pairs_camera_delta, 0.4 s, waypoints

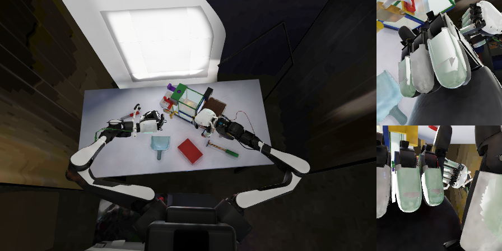R 64 29 1061, -58 66 48, 62 74 -27, 35, tips 44 106 74, 49 46 80, 24 79 11, 36 79 -5, 51 78 -21. L -179 -62 1086, 25 -36 90, 96 18 -20, 54, tips 19 -115 69, 21 -34 73, 16 -78 7, 32 -76 -5, 50 -74 -17. Camera 1191, 1 -35 -94

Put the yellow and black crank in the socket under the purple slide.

R: position x=+87 y=+49 z=+38 rotation rx=-2.3 ry=-2.3 rz=+10.2 grip=+7 thumb thumb_x=+0 thumb_y=+0 thumb_z=+0 index index_x=+0 index_y=+0 index_z=+0 | L: position x=-27 y=-32 z=-11 rotation rx=-16.7 ry=+1.5 rz=-12.4 grip=-4 thumb thumb_x=+0 thumb_y=-1 thumb_z=+0 index index_x=+0 index_y=+0 index_z=+0
